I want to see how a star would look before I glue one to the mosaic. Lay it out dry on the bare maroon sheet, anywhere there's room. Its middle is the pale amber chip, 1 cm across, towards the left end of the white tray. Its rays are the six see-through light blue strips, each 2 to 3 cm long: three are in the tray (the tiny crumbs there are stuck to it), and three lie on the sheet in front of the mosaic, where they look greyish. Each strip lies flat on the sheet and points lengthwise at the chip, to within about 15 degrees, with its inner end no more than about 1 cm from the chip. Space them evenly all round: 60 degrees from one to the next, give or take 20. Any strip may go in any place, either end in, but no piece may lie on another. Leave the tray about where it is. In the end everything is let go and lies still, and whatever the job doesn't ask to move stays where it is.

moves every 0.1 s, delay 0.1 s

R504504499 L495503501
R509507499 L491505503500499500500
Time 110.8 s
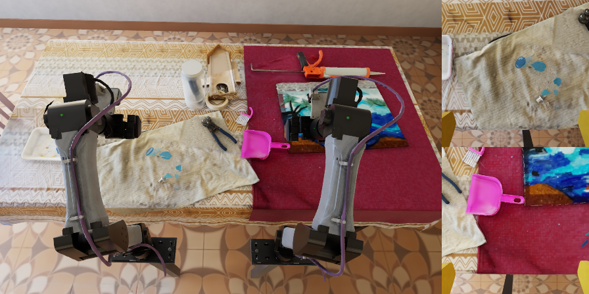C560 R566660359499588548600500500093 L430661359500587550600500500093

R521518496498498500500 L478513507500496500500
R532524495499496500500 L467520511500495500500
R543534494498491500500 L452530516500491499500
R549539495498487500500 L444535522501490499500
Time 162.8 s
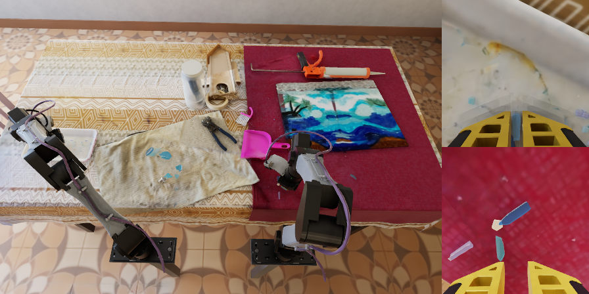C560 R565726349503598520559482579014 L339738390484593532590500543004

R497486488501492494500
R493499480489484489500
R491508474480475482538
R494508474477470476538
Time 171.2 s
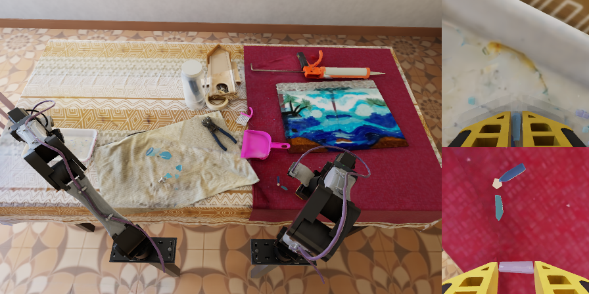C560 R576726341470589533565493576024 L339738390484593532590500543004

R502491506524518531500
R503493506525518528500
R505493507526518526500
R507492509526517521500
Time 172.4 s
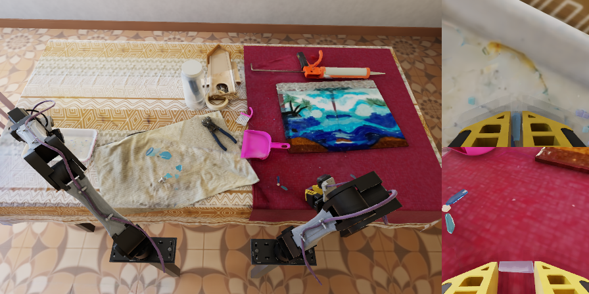C560 R586734343457552574588504548024 L339738390484593532590500543004

R503503502505502500500
R501500501504502501500
R499500500503502503500
R497500499502502503500
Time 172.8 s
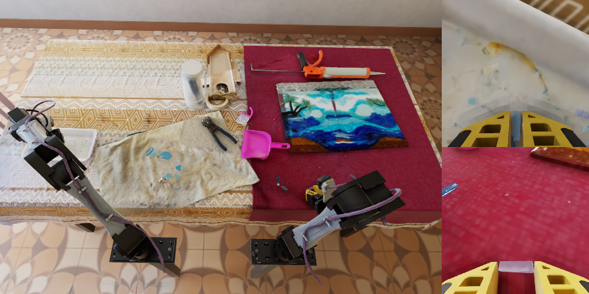C560 R587736345458550576588501548024 L339738390484593532590500543004

R497501498501501503500
R497501497
R497501496
R497501496
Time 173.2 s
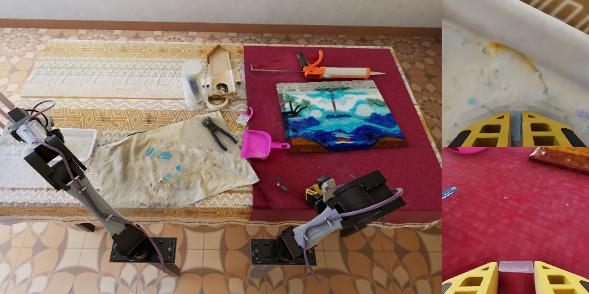C560 R587736345458548577588501548024 L339738390484593532590500543004

R497501496
R497501496
R497501496
R496501497
R496501497
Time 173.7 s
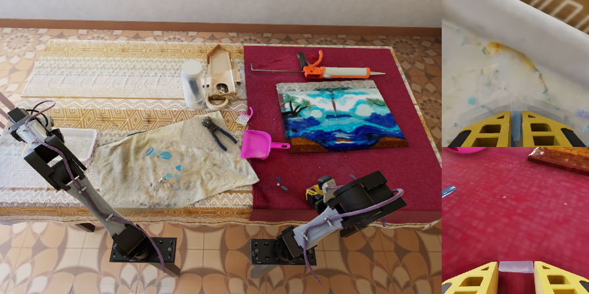C560 R588736345458548577588501547024 L339738390484593532590500543004

R496501497
R496501497
R496501498
R496501498
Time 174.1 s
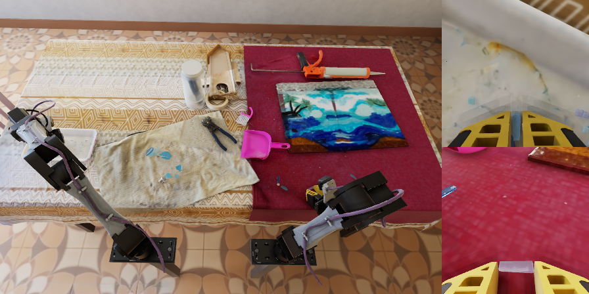C560 R588736344458548577588501547024 L339738390484593532590500543004

R497501499
R497501499
R498501499
R498500499
R498501499
hold
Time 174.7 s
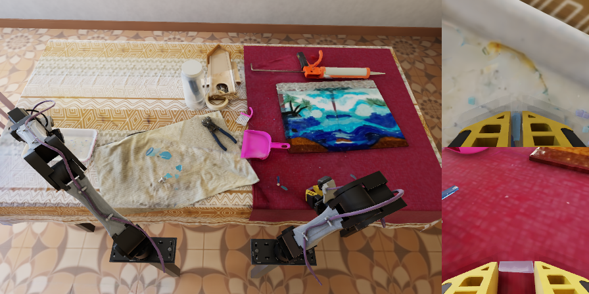C560 R587736344458548577588502547024 L339738390484593532590500543004

hold
hold
R499500500500500500514
R499500500500500500509
hold
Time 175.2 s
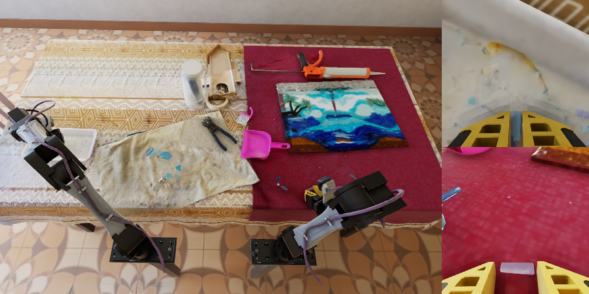C560 R586736344457547577588504547035 L339738390484593532590500543004

R504501501
R504501501
R503501501
R503501501
R508493503502500493500
R513484505504500489500
R518472507507500482500
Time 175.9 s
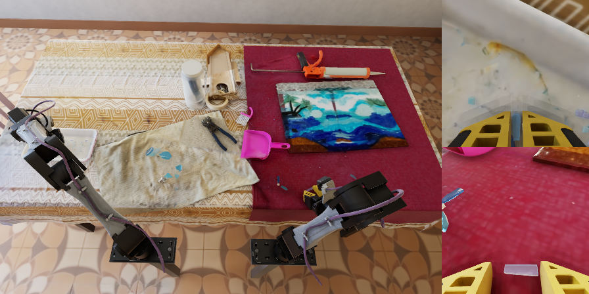C560 R586736343458549576588503547033 L339738390484593532590500543004

R522459510511500478500
R521448512515500476500
R518445512516500477500
R513449511515500480500
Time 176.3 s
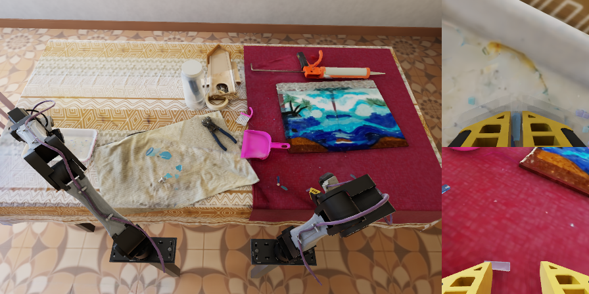C560 R593725345471554579585476547033 L339738390484593532590500543004

R509453509514499483500
R505456508512502484500
R502456507511505484500
R500457506508516485500
